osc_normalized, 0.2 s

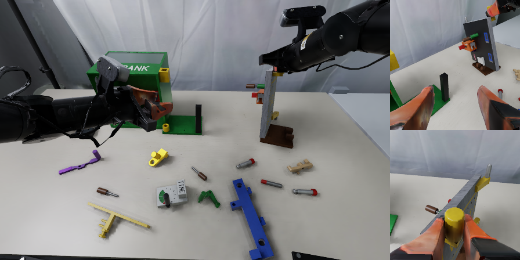R 446 -246 275, 79 -1 -61, 2 -100 4, 20. L 330 71 239, 63 -72 -29, -75 -66 0, 50. Camera -14 -12 481, 72 0 -70, 0 -100 0

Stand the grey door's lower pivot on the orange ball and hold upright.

[0.004, -0.001, 0.036, 0.000, 0.000, 0.000, 1.00, 0.000, 0.000, 0.000, -0.003, 0.002, 0.003, -0.01]
